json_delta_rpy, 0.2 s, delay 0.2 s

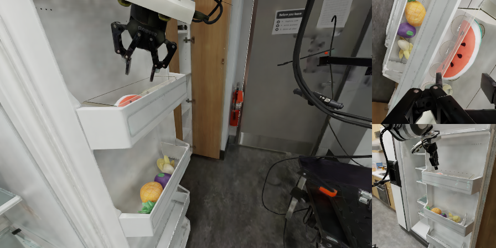R 679 37 458, 39 -3 -92, 82 46 33, 55. Camera 414 370 521, 36 -82 -45, -92 -38 -3

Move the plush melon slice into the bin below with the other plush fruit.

{"arm": {"position": {"x": 11.3, "y": 0.8, "z": -14.3}, "rotation": {"roll": 0.6, "pitch": 0.3, "yaw": -1.3}}}
